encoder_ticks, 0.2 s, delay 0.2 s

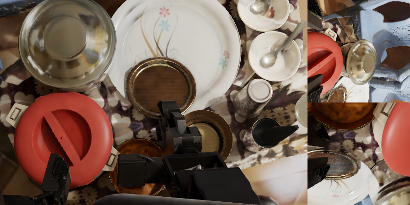R joints -6 -22 71 -111 38 70 9, 322 -22 46, 63 15 -76, 78 -18 61, 18. L joints 57 12 4 -143 9 25 -2, 274 220 186, 81 -13 -56, -15 -99 1, 82. Camera 154 23 951, 22 -3 -98, -16 -99 0
1977,1796,2853,791,2483,2842,2156,18,2694,2187,2092,420,2151,2330,2021,82

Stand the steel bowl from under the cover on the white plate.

1972,1796,2856,784,2486,2851,2164,0,2694,2187,2092,420,2151,2330,2021,82
